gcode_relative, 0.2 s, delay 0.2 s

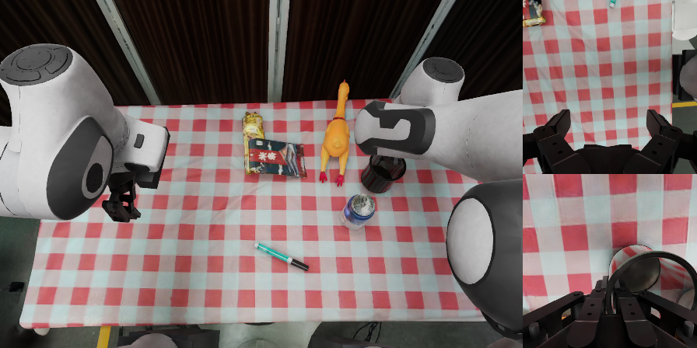R 526 -286 83, 0 0 -100, -100 1 0, 5. L 318 238 299, -5 0 -100, -100 5 5, 85. Camera 108 -2 899, 39 3 -92, 5 -100 -1

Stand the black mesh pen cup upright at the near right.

T1 G91 G1 X-8.1 Y-4.6 Z28.7 A0.0 B0.0 C0.0 S0.0
